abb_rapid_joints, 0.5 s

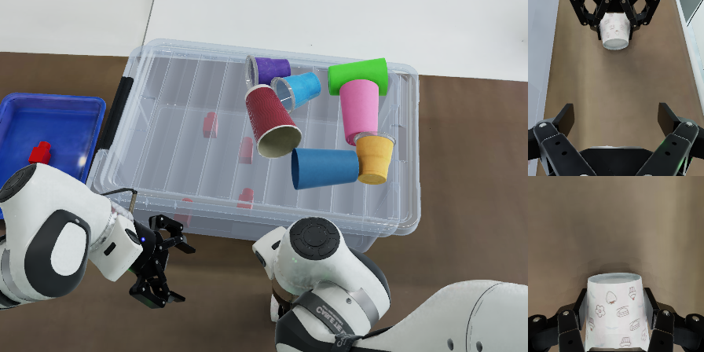R joints 44 0 7 -143 3 147 -38, 299 -25 28, 1 8 -100, 100 -6 0, 62. L joints -44 -34 15 -161 -37 137 92, 310 154 142, -4 -57 -82, -100 7 1, 88. Camera -2 0 1033, 51 3 -86, 7 -100 0
T_ROB_R: MoveAbsJ [43.6,-0.2,6.6,-142.6,3.4,146.8,-37.6], vmax, fine, tool0;
T_ROB_R: g_MoveTo 61.7;
T_ROB_L: MoveAbsJ [-43.9,-34.2,15.2,-160.9,-36.5,136.6,92.2], vmax, fine, tool0;
T_ROB_L: g_MoveTo 87.6;

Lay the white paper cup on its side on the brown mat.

T_ROB_R: MoveAbsJ [43.8,-1.2,6.3,-143.4,3.8,146.6,-37.9], vmax, fine, tool0;
T_ROB_R: g_MoveTo 21.0;
T_ROB_L: MoveAbsJ [-43.9,-34.1,15.2,-160.9,-36.5,136.6,92.2], vmax, fine, tool0;
